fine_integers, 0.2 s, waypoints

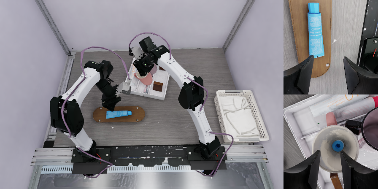R 452 23 134, 30 46 -83, 82 -58 -3, 32. L 225 177 148, -28 -44 -86, -95 0 31, 52. Camera -174 14 960, 50 2 -87, -1 -100 -3
45159,2253,13363,-24552,-12597,-7230,3246,22481,17708,14809,19057,-17771,1333,5182

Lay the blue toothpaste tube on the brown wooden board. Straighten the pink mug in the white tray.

45198,3506,17254,-23854,-12485,-8432,3270,22477,17708,14810,19055,-17772,1322,5241
